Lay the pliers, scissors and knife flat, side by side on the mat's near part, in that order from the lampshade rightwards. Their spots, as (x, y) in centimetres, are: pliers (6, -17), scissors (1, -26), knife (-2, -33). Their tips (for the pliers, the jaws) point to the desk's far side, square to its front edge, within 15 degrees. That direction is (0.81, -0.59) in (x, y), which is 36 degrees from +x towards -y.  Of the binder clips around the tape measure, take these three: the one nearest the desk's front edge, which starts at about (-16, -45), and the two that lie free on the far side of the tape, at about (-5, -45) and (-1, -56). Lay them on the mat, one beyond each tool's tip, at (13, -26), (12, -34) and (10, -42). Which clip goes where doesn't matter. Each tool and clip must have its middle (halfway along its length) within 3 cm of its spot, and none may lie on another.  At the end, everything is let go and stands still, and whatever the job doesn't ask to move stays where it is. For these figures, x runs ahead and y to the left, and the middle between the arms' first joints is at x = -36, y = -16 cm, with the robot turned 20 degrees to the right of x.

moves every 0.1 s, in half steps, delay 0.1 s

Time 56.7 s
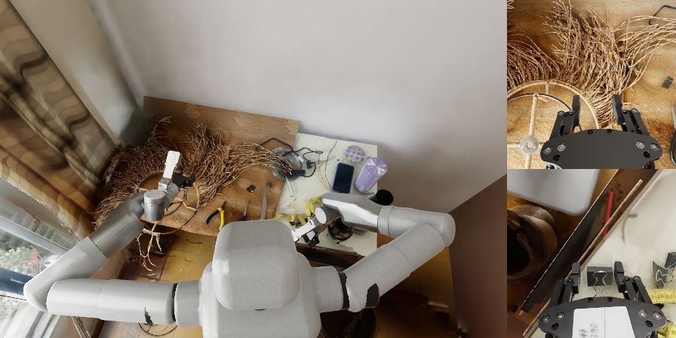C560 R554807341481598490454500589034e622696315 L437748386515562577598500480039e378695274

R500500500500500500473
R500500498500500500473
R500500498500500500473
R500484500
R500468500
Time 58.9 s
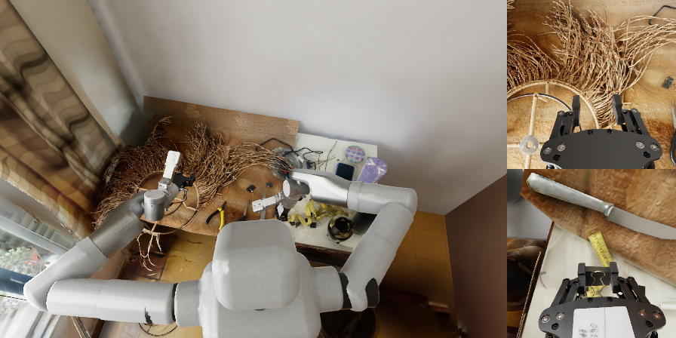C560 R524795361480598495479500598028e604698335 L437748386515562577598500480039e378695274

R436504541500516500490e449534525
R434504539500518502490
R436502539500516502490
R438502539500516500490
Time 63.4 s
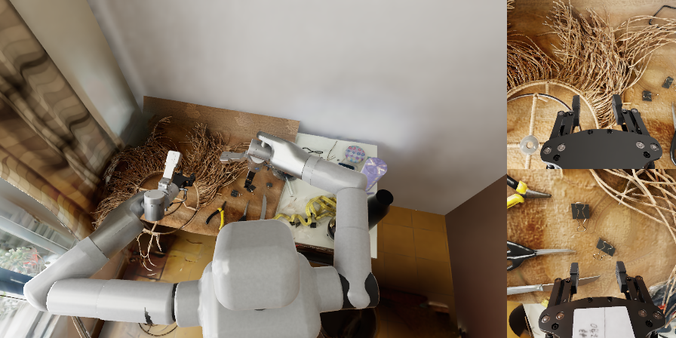C560 R493779395480598505526500597044e570697348 L437748386515562577598500480039e378695274

hold
hold
hold
hold
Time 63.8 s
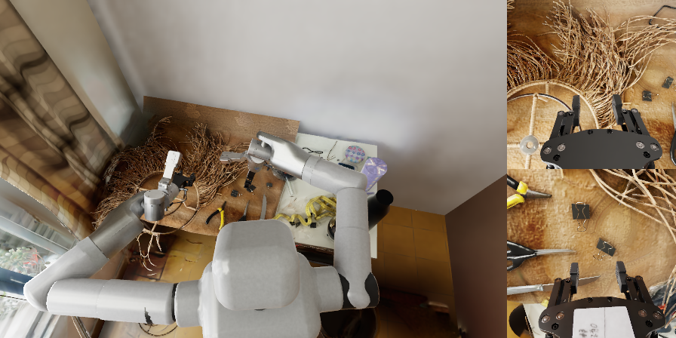C560 R493779395480598505526500597044e570697348 L437748386515562577598500480039e378695274

hold
hold
hold
hold
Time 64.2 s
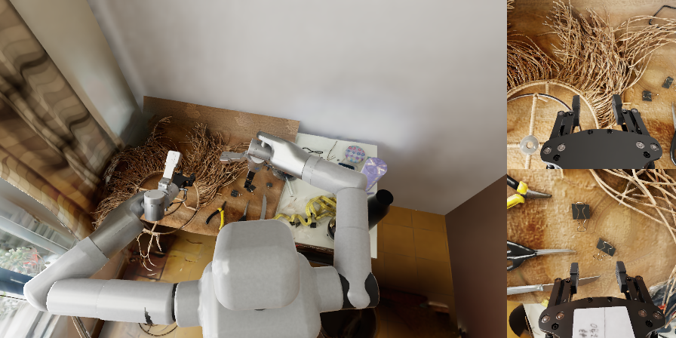C560 R493779395480598505526500597044e570697348 L437748386515562577598500480039e378695274

done
